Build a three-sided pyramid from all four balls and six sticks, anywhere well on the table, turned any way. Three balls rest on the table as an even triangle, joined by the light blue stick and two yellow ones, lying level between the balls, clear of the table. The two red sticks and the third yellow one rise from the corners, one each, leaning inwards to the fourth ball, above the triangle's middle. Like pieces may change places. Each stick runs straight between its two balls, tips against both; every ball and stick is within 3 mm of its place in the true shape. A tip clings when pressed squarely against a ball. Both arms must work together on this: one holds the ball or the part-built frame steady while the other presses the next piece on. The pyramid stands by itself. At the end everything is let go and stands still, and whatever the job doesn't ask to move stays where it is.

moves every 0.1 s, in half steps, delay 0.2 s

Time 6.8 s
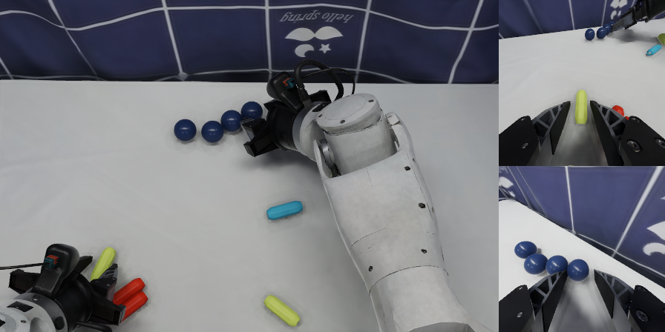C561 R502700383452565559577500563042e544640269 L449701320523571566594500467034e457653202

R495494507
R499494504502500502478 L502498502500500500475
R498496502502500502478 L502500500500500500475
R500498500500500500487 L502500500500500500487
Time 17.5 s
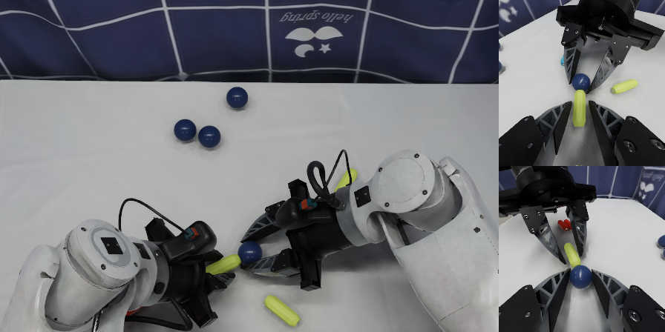C561 R499699323422562494492500600034e570647252 L491698318553579530550500413029e440656222

hold
L491486496
L482474492
L467466516500498502516
L460464542500498500516
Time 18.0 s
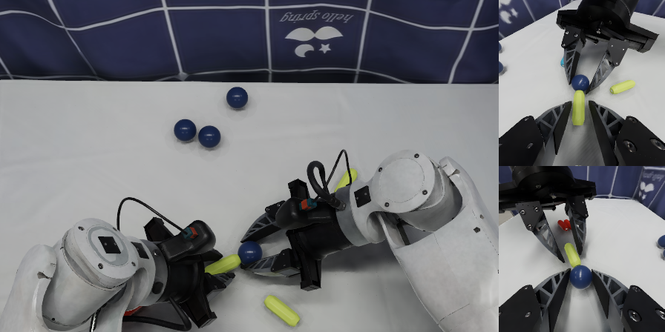C561 R499699323422562494492500600034e570647252 L489695317554579530550500413029e439655224

L459470585502496500508
L461484613502494500500
L466486624502494500500e487476607
L468484624502494498500e487468607
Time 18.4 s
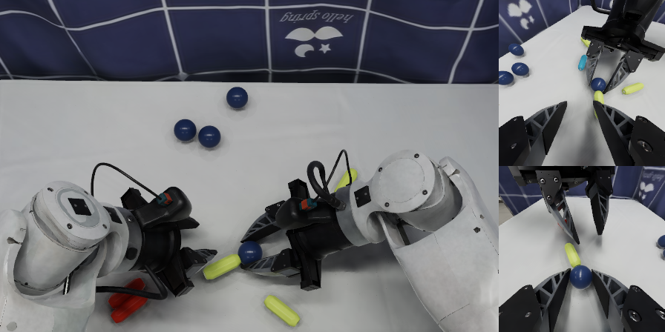C561 R499699323422562494492500600034e570647252 L482690331553579531551499414044e436653235

L463486623502494500500
L466484624502494500500
L469484619
L470484615502494498500
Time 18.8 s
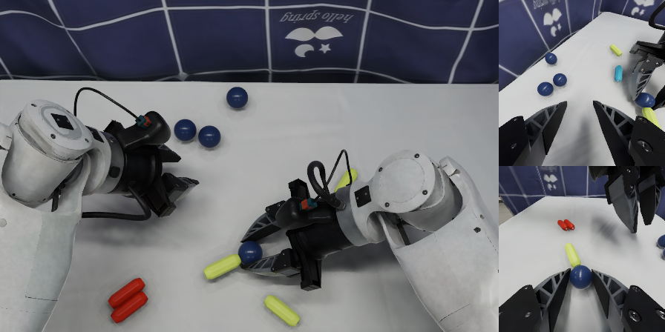C561 R499699323422562494492500600034e570647252 L475688356553578534555500416044e436646255

L484500575
L502516536
L506520509
L502506502
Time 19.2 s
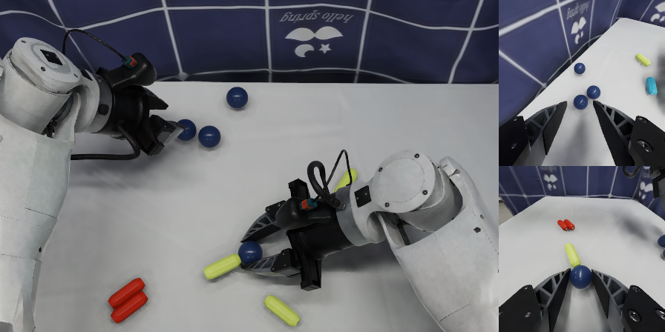C561 R499699323422562494492500600034e570647252 L472688372552577536557500418044e438638269

hold
hold
L503514503
L508528507
L513538505
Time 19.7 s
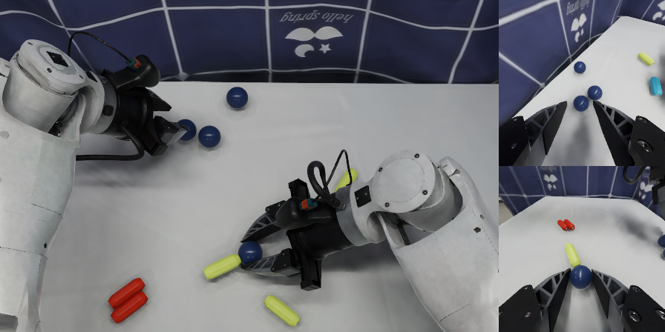C561 R499699323422562494492500600034e570647252 L472690373552577536557500418044e440637271

L513540505
L511536504
L509530504
L505514503
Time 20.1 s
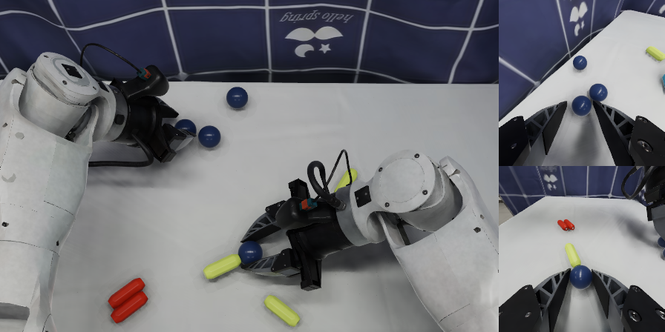C561 R499699323422562494492500600034e570647252 L475698374552577536557500418044e442636272

L502504502
L500500502500500500476
L502500500500500500476
L502500500500500500487
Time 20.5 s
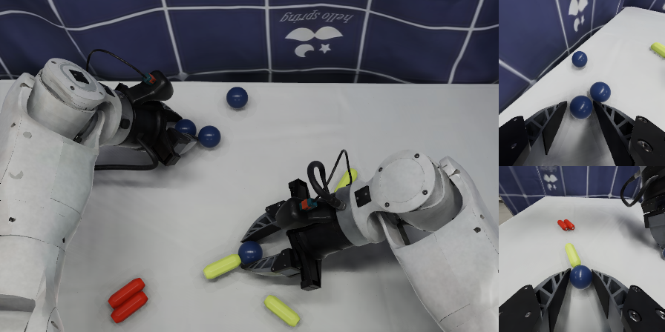C561 R499699323422562494492500600034e570647252 L475700374552577536557500418034e443635273

L500500500500500500487
L500500500500500500487
L500484500
L500468500
L497458476505496497490
L495458450507492494490
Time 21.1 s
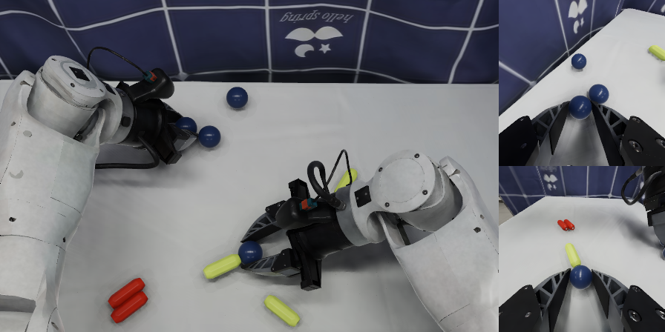C561 R499699323422562494492500600034e570647252 L476696374553577536557499418034e442638270

L496482409510488490490
L497496384513484487490
L496512368513482487490
L498508369513480485490
